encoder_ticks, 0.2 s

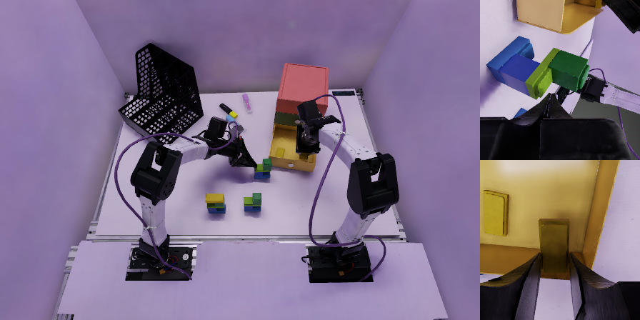R joints 15 100 76 -43 9 19, 372 -219 91, 42 -5 -90, -10 -100 1, 30. L joints -27 115 70 -4 52 -49, 322 -25 87, 1 -88 -47, 2 -47 88, 0. Camera -185 8 952, 52 2 -86, 0 -100 -2
2219,3185,2918,1560,2153,2261,30,1741,3358,2850,2006,2641,1485,0

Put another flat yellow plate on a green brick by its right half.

2236,3144,2963,1505,2123,2196,17,1741,3358,2850,2006,2641,1485,0
